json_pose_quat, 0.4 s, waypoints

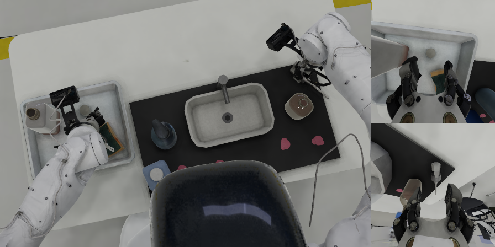R 441 -365 92, -7 -5 -100, 58 -81 0, 63. L 419 265 66, 53 10 -84, 18 -98 0, 61. Camera 160 20 1348, 15 -2 -99, -16 -99 0
{"right": {"position": [0.441, -0.365, 0.092], "rotation": [0.012, 0.951, 0.306, -0.039], "gripper": 0.063}, "left": {"position": [0.419, 0.265, 0.066], "rotation": [0.025, -0.955, -0.089, -0.281], "gripper": 0.061}}

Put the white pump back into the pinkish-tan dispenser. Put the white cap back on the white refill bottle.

{"right": {"position": [0.448, -0.367, 0.082], "rotation": [0.022, 0.948, 0.309, -0.069], "gripper": 0.062}, "left": {"position": [0.419, 0.266, 0.066], "rotation": [0.026, -0.955, -0.089, -0.282], "gripper": 0.060}}
